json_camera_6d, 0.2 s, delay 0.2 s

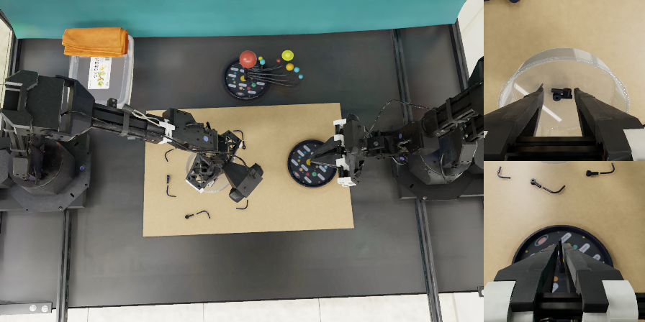R 175 -7 1058, -86 16 49, 0 -95 30, 1. L -63 24 1083, 1 30 96, -64 74 -22, 29. Camera 1066, -1 -29 -96
{"right": {"position": [0.175, -0.007, 1.058], "rotation": [-0.518, -0.259, -0.816, 0.000, -0.953, 0.302], "gripper": 0.001}, "left": {"position": [-0.063, 0.024, 1.083], "rotation": [0.771, 0.605, -0.199, -0.637, 0.739, -0.220], "gripper": 0.029}}

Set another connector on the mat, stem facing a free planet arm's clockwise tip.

{"right": {"position": [0.175, -0.007, 1.058], "rotation": [-0.519, -0.259, -0.814, 0.001, -0.953, 0.303], "gripper": 0.000}, "left": {"position": [-0.063, 0.026, 1.087], "rotation": [0.770, 0.606, -0.200, -0.637, 0.739, -0.218], "gripper": 0.029}}
